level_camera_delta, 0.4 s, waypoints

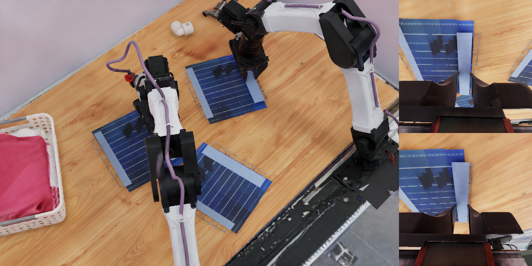R 141 1155 923, -3 97 24, 95 -4 30, 29. L -108 1155 735, -20 93 30, 84 1 53, 29. Camera 1186, 0 85 53, 100 0 0

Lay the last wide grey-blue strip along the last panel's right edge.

R495497499499497505489 L500494500501500500489
